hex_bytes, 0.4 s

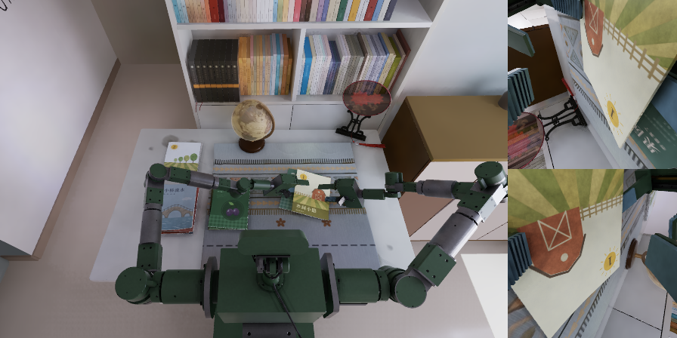R 305 1132 638, -79 52 32, -48 -85 20, 85. L 195 1122 666, 86 46 22, -49 87 10, 86. Camera 1191, -1 83 56, 100 1 0

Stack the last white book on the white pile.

7ED80B7FF7FF80080000682877588F9047F279300A
